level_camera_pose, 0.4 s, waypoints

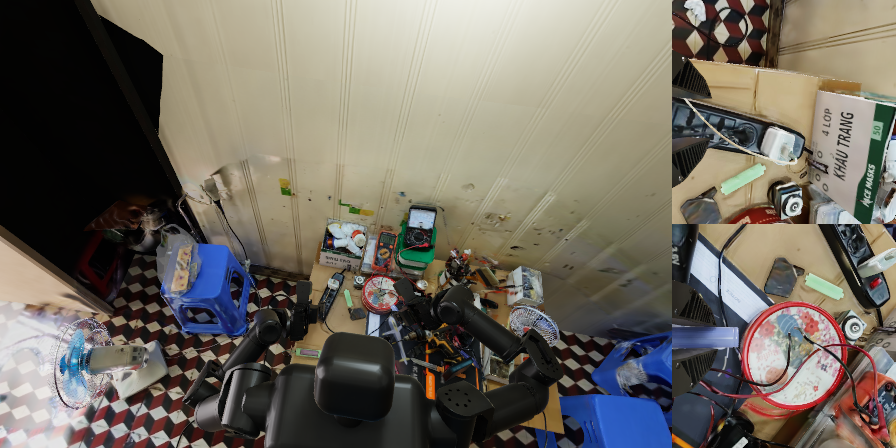R 263 1292 456, -22 92 33, 83 0 56, 18. L -44 1318 495, 22 79 57, 97 -14 -18, 33. Camera 1435, 2 84 55, 100 -3 0
R566823364478592533583500556018 L489829374522579557597486482033

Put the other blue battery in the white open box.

R601826375496592540600500510000 L513832384494587548599497517033
